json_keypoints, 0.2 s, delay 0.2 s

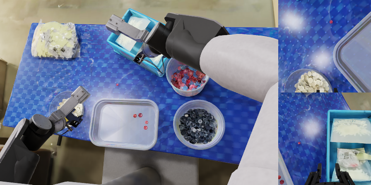R 471 -23 168, 25 43 -87, 86 -51 0, 31. L 260 239 86, 33 8 -94, -64 -71 -29, 32. Camera 150 -197 869, 24 22 -94, 6 -97 -22
{"right": {"points": [440.4, -74.5, 271.6, 448.9, -10.2, 167.5, 492.7, -36.2, 167.5]}, "left": {"points": [220.3, 229.8, 198.5, 243.6, 221.0, 78.3, 276.7, 257.8, 93.1]}}

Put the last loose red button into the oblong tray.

{"right": {"points": [440.5, -74.5, 271.7, 448.6, -10.0, 167.5, 493.0, -36.3, 167.5]}, "left": {"points": [300.6, 191.6, 209.2, 329.5, 176.2, 90.9, 360.1, 216.1, 104.6]}}
